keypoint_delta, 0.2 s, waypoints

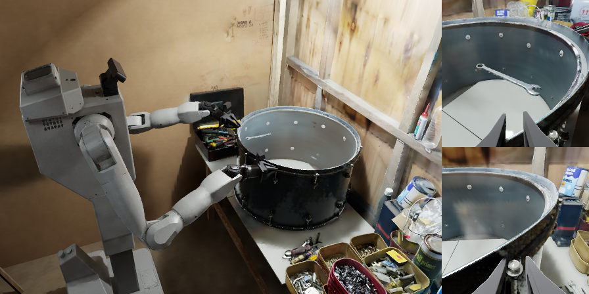R 251 1113 1443, 94 12 31, 32 0 -95, 18. L 92 1087 1792, 81 18 -56, -58 1 -82, 17. Base. Camera 1500, 0 56 83, 100 0 0

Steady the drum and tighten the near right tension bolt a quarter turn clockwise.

R501499498499502500497502508 L500499499498502498502502506 B500500500
